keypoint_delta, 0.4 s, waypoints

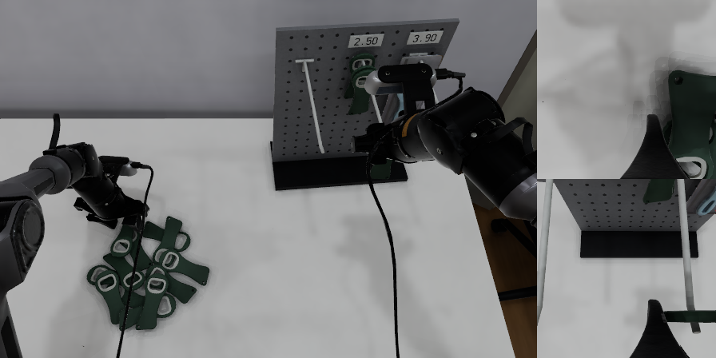R 185 523 393, -4 85 53, 100 -1 9, 45. L -286 815 407, 12 99 -2, 98 -12 -16, 49. Camera 844, 1 84 54, 100 -1 0

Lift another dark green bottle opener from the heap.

R498503509511497506485498504 L502509498495501500504500498
